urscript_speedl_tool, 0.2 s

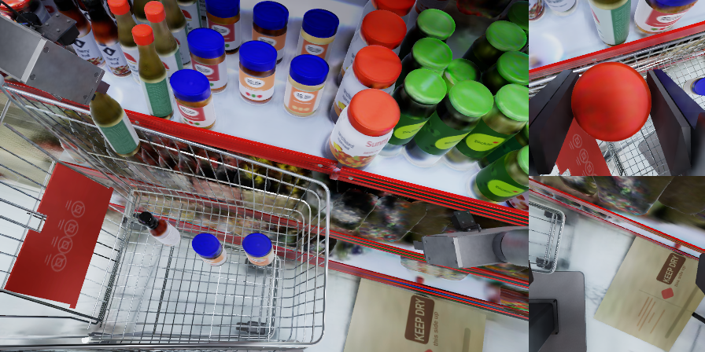R 362 620 168, -3 96 29, 99 0 13, 80. L -215 382 319, 22 89 39, 86 0 -50, 31. Camera 562, 5 90 43, 100 -6 0

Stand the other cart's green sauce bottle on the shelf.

speedl(in_tool([0.000, 0.000, 0.000, 0.00, 0.00, 0.00]), a=5) # right
rq_move(0) # right
speedl(in_tool([0.004, -0.031, -0.062, 0.09, 0.02, -0.11]), a=5) # left
rq_move(191) # left
